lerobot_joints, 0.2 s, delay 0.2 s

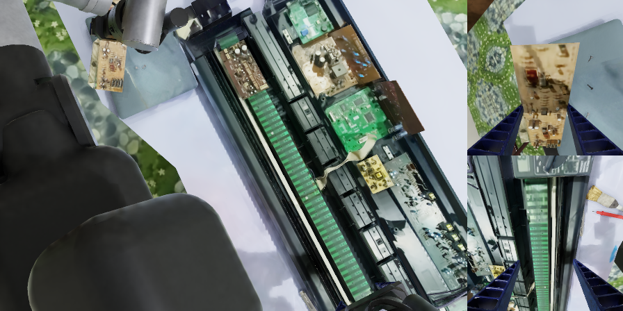R joints -25 -46 25 -106 -52 87 36, 333 -220 161, 7 9 -99, -100 0 -7, 77. L joints -3 79 -40 -104 50 76 -9, 124 525 124, -24 42 -88, 84 -37 -40, 62. Camera 151 -15 1227, 8 15 -99, 89 -45 0
{"right_j1.pos": -24.8, "right_j2.pos": -45.9, "right_j3.pos": 24.8, "right_j4.pos": -106.1, "right_j5.pos": -51.9, "right_j6.pos": 87.0, "right_j7.pos": 36.3, "right_grip.pos": 75, "left_j1.pos": -3.4, "left_j2.pos": 79.4, "left_j3.pos": -39.7, "left_j4.pos": -104.2, "left_j5.pos": 50.1, "left_j6.pos": 75.8, "left_j7.pos": -8.7, "left_grip.pos": 60}

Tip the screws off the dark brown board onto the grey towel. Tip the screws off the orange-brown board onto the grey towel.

{"right_j1.pos": -24.8, "right_j2.pos": -45.9, "right_j3.pos": 24.8, "right_j4.pos": -106.1, "right_j5.pos": -51.9, "right_j6.pos": 87.0, "right_j7.pos": 36.3, "right_grip.pos": 76, "left_j1.pos": 0.2, "left_j2.pos": 80.9, "left_j3.pos": -41.1, "left_j4.pos": -114.1, "left_j5.pos": 38.7, "left_j6.pos": 78.0, "left_j7.pos": -20.2, "left_grip.pos": 21}
